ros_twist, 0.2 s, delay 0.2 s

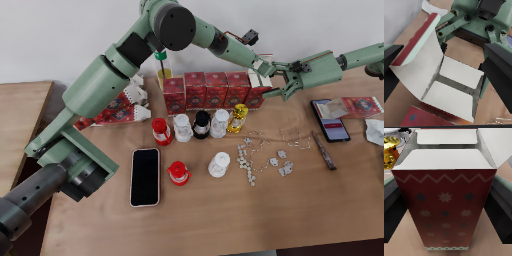R 555 -128 105, -4 93 -38, 100 4 -1, 57. L 576 -107 176, 21 -79 -57, -89 -39 22, 63. Camera 201 106 551, 43 -2 -90, -3 -100 0

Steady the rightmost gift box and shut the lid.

right_twist: {linear: {x: 0.000, y: 0.000, z: 0.000}, angular: {x: 0.00, y: 0.00, z: 0.00}}
right_gripper: {position: 0.047}
left_twist: {linear: {x: -0.113, y: -0.007, z: -0.018}, angular: {x: 0.05, y: -0.27, z: -0.19}}
left_gripper: {position: 0.061}
